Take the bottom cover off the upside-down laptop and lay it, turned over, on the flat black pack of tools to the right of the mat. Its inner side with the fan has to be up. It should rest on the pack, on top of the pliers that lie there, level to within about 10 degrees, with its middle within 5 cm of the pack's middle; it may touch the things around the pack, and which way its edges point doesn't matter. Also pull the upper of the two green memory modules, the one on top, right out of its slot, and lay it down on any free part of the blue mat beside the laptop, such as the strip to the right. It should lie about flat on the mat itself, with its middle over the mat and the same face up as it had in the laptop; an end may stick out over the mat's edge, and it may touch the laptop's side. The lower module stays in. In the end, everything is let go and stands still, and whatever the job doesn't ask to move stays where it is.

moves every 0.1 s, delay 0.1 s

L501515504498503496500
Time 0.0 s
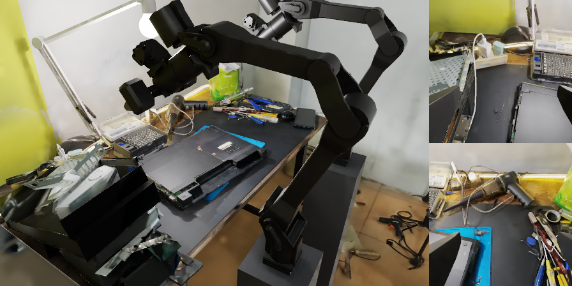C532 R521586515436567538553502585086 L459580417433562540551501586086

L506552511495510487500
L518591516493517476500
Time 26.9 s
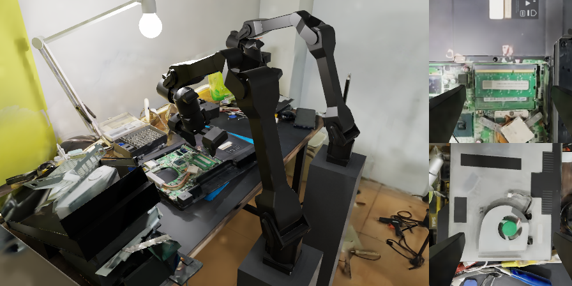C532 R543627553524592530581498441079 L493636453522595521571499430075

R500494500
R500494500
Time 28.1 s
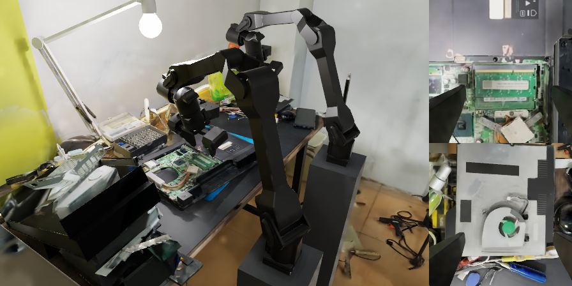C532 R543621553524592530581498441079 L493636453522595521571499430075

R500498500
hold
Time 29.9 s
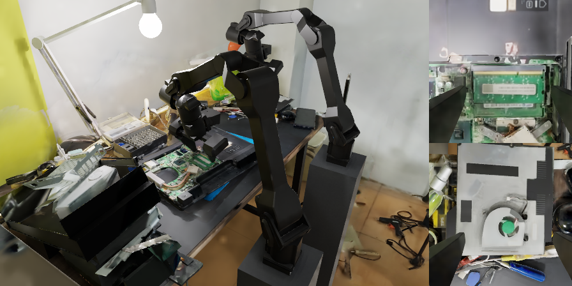C532 R543621553524592529581497441079 L493641453520596521571501430075

L500505500
L500505500
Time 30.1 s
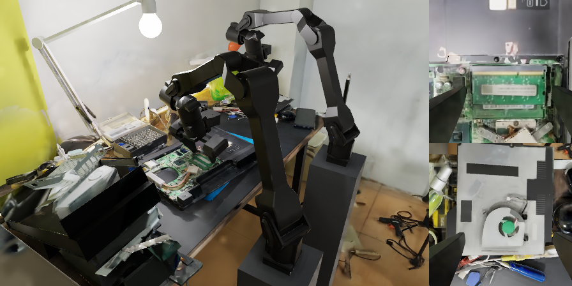C532 R543621553524592529581497441079 L493642453520596521571501430075

L500505499
L500504500
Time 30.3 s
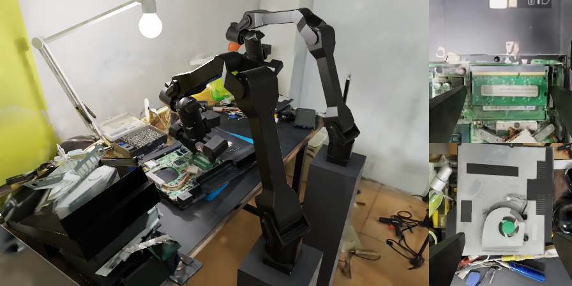C532 R543621553524592529581497441079 L493643453520596521571501430075

L500503500
hold
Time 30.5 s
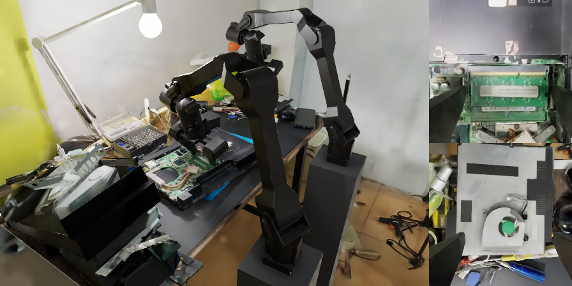C532 R543621553524592529581497441079 L493643453520596521571501430075

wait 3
L501501499
L500501499500500500486
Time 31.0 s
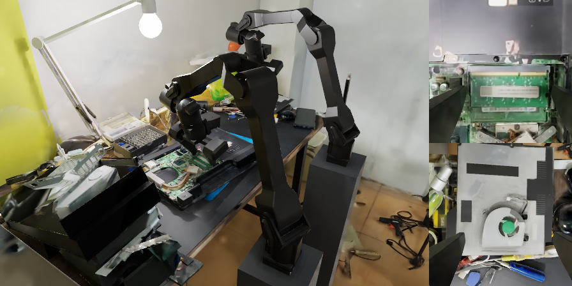C532 R543621553524592529581498441079 L493643453520596521571501430075

L501501500500500500486
L500500500500500501494
